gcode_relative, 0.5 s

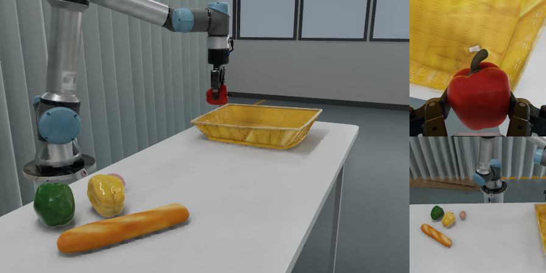R 184 532 150, 0 0 -100, 72 -69 0, 65. Camera 1364 -224 393, -83 49 -27, 51 86 0

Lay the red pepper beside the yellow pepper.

G91 G1 X0.3 Y0.4 Z0.1 A0.0 B0.0 C0.0 S24.6
